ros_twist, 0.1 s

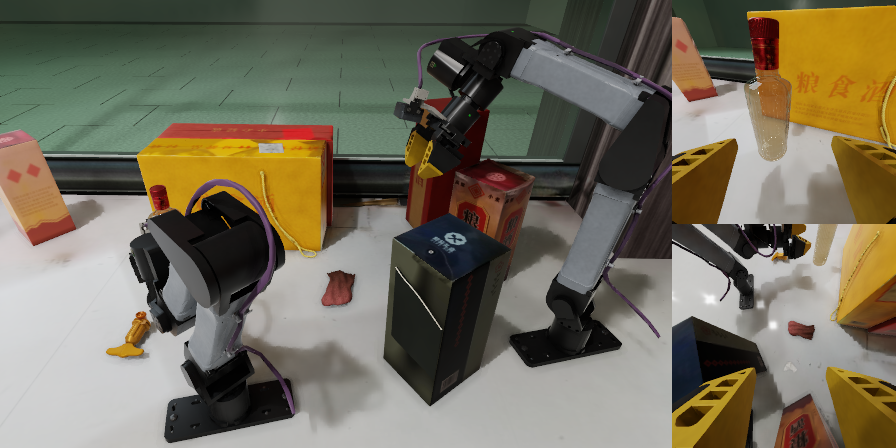R 209 -63 303, -5 64 -77, 99 -6 -12, 64. L 297 397 130, 99 3 -15, 4 -100 5, 92. Camera -433 238 619, 82 -19 -54, -22 -97 0

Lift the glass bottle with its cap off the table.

right_twist: {linear: {x: -0.050, y: 0.098, z: -0.017}, angular: {x: -0.03, y: -0.05, z: 0.28}}
right_gripper: {position: 0.064}
left_twist: {linear: {x: 0.054, y: 0.025, z: -0.031}, angular: {x: -0.01, y: 0.02, z: 0.06}}
left_gripper: {position: 0.093}
